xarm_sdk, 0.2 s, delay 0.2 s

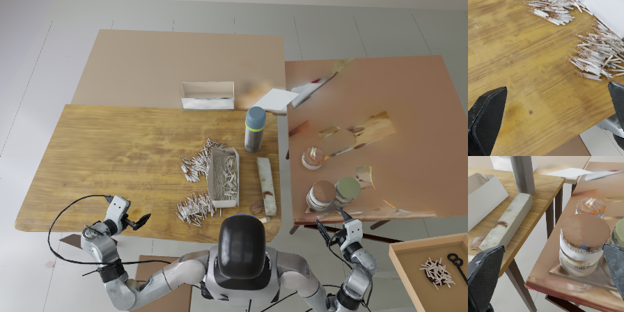R 162 -277 187, 87 40 -29, 39 -92 -7, 82. L 162 347 173, 68 -42 -60, -48 -87 6, 82. Camera -107 21 1093, 46 2 -89, 5 -100 0
right.set_servo_cartesian([162.1, -277.0, 186.9, -167.0, -72.7, 10.9])
right.set_gripper_position(850)
left.set_servo_cartesian([162.3, 347.0, 173.3, 174.6, -52.8, -24.7])
left.set_gripper_position(850)

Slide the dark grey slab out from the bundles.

right.set_servo_cartesian([172.3, -270.7, 163.4, -171.8, -65.4, 14.9])
right.set_gripper_position(709)
